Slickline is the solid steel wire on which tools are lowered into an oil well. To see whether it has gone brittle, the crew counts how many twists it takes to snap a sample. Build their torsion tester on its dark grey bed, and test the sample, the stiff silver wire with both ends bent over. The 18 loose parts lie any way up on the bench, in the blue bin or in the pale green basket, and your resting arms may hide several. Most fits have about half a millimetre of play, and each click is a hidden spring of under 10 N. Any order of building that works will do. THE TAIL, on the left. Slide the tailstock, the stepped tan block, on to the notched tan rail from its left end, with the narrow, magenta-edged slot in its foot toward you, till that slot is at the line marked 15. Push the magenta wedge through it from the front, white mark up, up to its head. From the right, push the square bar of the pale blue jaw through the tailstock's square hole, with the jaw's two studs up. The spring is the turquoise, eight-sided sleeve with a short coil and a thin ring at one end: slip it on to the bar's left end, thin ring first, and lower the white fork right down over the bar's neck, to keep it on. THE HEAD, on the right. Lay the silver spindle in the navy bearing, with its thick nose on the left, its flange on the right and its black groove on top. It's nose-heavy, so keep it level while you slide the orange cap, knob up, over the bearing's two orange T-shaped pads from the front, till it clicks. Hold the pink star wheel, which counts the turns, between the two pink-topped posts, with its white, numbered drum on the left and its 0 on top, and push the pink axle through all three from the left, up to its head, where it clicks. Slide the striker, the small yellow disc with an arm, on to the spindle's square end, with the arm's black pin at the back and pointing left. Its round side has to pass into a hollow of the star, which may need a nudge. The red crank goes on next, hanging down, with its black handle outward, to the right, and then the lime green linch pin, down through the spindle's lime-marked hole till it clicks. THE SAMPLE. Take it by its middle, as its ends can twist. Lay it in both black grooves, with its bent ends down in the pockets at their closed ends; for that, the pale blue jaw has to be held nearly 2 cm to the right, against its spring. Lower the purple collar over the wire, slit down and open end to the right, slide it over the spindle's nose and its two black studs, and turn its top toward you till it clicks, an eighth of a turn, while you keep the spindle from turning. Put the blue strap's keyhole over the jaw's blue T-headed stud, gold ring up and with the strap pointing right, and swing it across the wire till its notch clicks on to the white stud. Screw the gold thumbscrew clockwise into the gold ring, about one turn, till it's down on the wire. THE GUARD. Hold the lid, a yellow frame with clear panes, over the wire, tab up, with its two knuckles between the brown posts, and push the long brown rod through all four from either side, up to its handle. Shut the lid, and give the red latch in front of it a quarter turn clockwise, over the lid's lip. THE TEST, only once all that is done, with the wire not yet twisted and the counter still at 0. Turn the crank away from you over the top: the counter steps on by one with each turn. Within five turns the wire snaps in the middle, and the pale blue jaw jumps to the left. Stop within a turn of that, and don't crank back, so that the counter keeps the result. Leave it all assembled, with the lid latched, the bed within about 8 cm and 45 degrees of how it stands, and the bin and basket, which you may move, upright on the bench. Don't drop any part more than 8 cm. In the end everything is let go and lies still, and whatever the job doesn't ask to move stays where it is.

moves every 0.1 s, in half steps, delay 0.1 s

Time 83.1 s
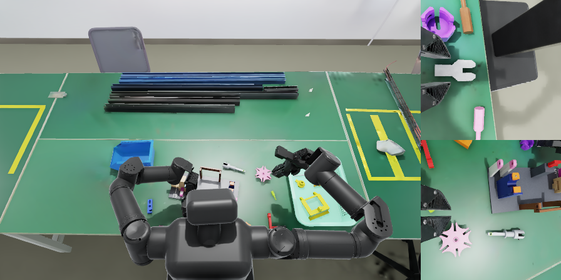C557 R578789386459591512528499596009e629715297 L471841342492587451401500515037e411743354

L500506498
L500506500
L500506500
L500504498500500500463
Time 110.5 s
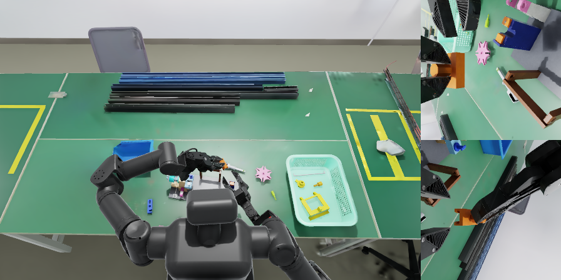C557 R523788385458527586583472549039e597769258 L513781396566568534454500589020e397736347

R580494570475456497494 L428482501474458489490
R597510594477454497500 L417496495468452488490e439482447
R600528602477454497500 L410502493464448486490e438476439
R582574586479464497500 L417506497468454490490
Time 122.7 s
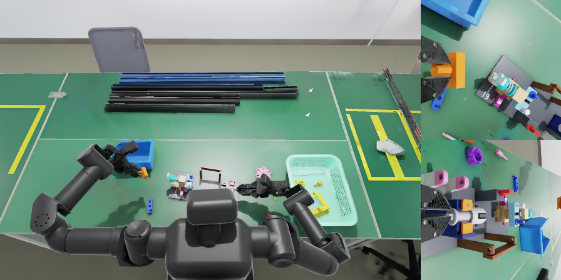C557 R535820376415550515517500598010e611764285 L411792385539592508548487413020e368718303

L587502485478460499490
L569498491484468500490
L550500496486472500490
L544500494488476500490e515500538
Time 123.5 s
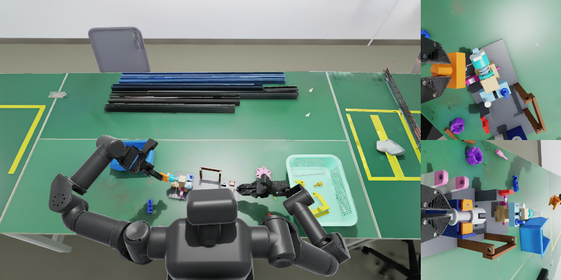C557 R535820376415550515517500598010e611764285 L437793380537593503580469449020e374723322

L557510489482466500490
L569512485478460501490
L584514477474454499490e506494513
L593516474472450500490e506496513
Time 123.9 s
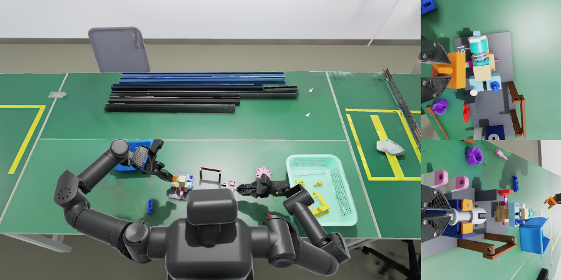C557 R535820376415550515517500598010e611764285 L450795379538593500590463478020e375723325

L591514472472452500490
L589512472474454499490
L584512475476456499490
L583512473476460499490
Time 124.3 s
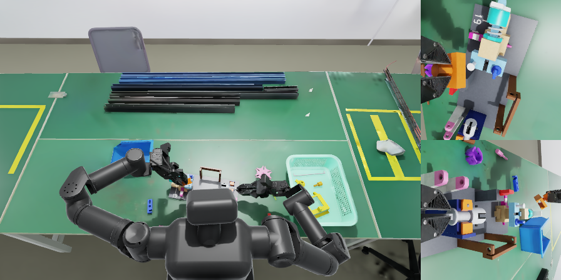C557 R535820376415550515517500598010e611764285 L468797375539592496591462520020e378725329

L580512476478462499490
L578510476480462499490
L574508476480464499490
L576506476479464495490e542590515
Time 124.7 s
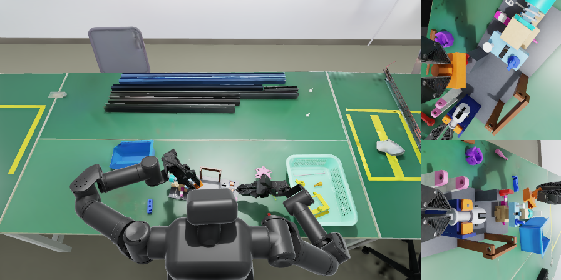C557 R535820376415550515517500598010e611764285 L483800372540591494580468551020e383731334

L574506478479464495490
L572506479479464497490
L576506480480464499490
L580506478479462497490
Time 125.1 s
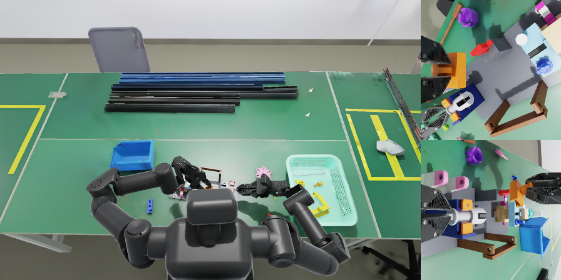C557 R535820376415550515517500598010e611764285 L497802369543590492562477575020e394746339

L586506477477458497490e594576522
L588508477475456497490e609578516
L584508477477462495490
L570508483481466496490
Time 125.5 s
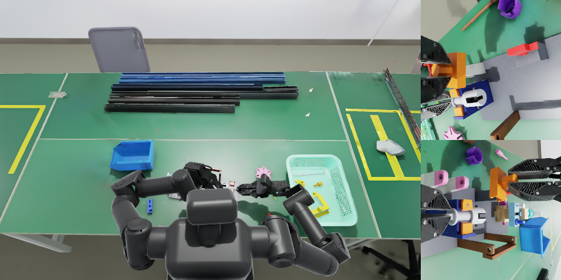C557 R535820376415550515517500598010e611764285 L513804365547588492535490593020e412759344

L551512489486474498490
L539514493490480499490e560542482
L522522499494486501490e541540475
L517528492494494499490
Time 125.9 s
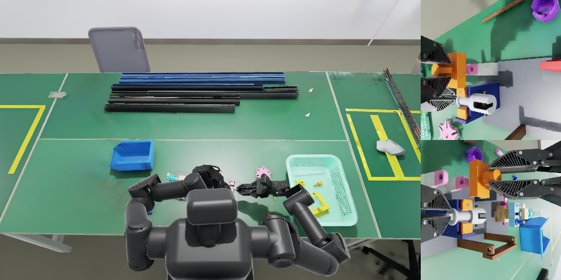C557 R535820376415550515517500598010e611764285 L523806363549587493518498598020e425767343

L506520497
L502506502
hold
L501498504
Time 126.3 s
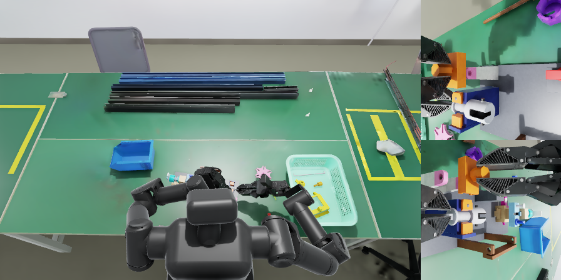C557 R535820376415550515517500598010e611764285 L524809362549587492516500599020e427771340

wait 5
L501502504499502496490
L501506506499502494490
L497510506
L499506504
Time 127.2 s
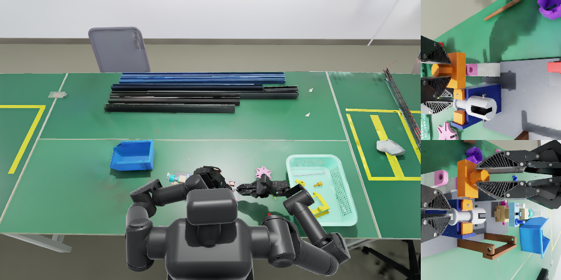C557 R535820376415550515517500598010e611764285 L525809363552585492517499598020e427771339

L499502506e507508493
L501500508e507508493
L502502504
L499500506
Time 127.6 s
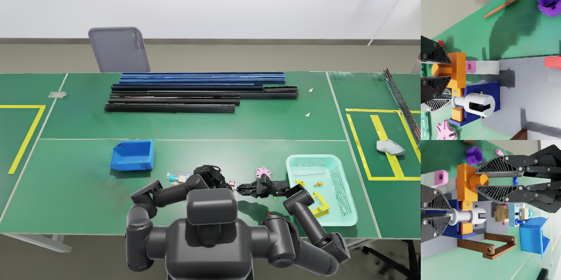C557 R535820376415550515517500598010e611764285 L525810365552585491517500599020e427772338

L499500506
L499500508502500500490
L499500508
L499500510
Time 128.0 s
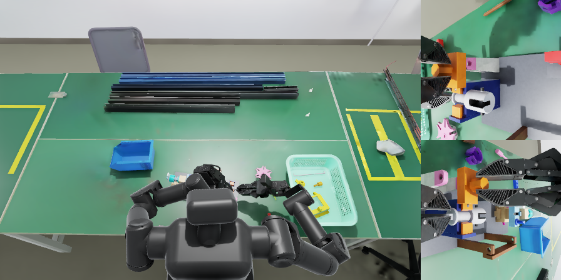C557 R535820376415550515517500598010e611764285 L525810366552585492517499598020e427772338

L500500512
L500500514
L500500518
L501500520
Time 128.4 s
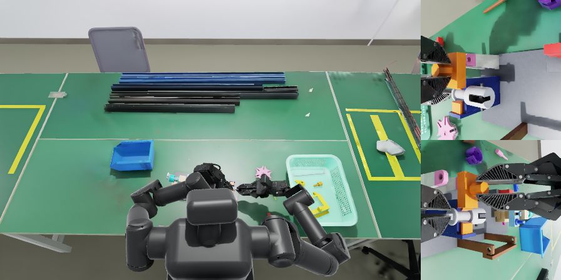C557 R535820376415550515517500598010e611764285 L525810368552585492517499598020e428772338

L501500522
L503500522
L503500524
L501500522
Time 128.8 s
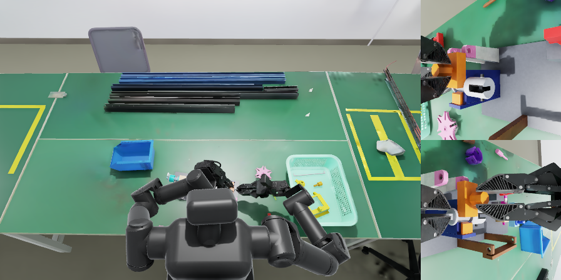C557 R535820376415550515517500598010e611764285 L526810372552585492517499598020e429771340

L501500522
L501500522
L500500518
L500500518
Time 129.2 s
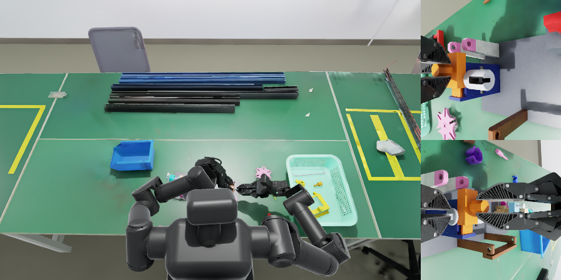C557 R535820376415550515517500598010e611764285 L526810375552585491518499598020e430770341

L500500514
L500500514502498502490
L500500514
L500498514
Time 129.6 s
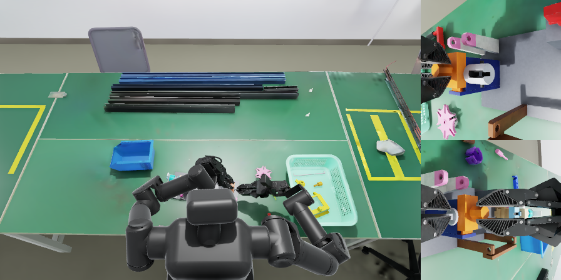C557 R535820376415550515517500598010e611764285 L527810377552585492517499598020e430770341

L500498514
L500500514
L500500514
L500498514
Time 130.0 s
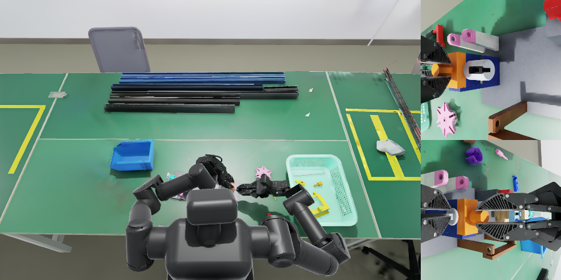C557 R535820376415550515517500598010e611764285 L527810378551585492517499598020e431769342

L500498514
L500498512
L500498512
L500498512
L500498512
L500498512
L500498512
L500498512
L499500506
L500500500500500500490
hold
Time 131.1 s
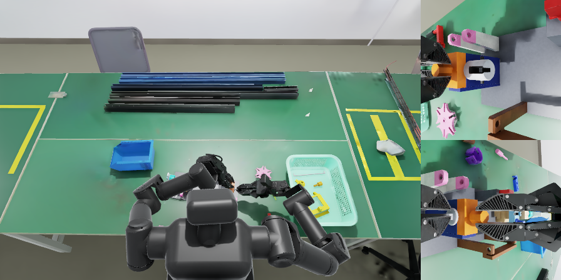C557 R535820376415550515517500598010e611764285 L527810378551585491518500598020e431769342

R500500500500500500520 L500500502500500500520
R500500500500500500520 L500500502500500500520
R500498500500500500517 L500500500500500500518
R500496500500500500507 L500500500500500500508
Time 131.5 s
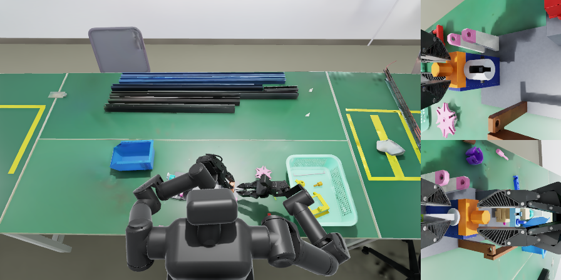C557 R535820376415550515517500598024e611764285 L527810378551585491518500598034e431769342

hold
hold
hold
hold
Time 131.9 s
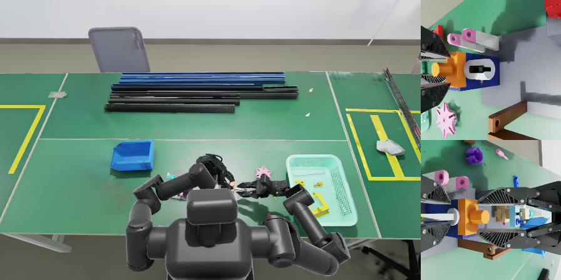C557 R535820376415550515517500598028e612763285 L527810378551585491518500598039e431769343

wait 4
R514492498 L490484501
R530484496 L480468503
R548474494 L464448505
R557470491 L454438504500500502500
R574458497499502490500 L432452489503500508495
